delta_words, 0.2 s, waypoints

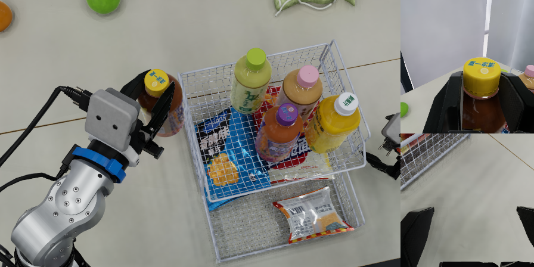R 343 881 309, -48 67 57, 62 -21 76, 82. L -51 530 255, 49 6 87, 87 3 -49, 28. Camera 942, 0 94 34, 100 0 0

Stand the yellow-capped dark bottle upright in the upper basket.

R right 0 L right 43 up 8 away 8 tipnear 4 cw 2 close 28
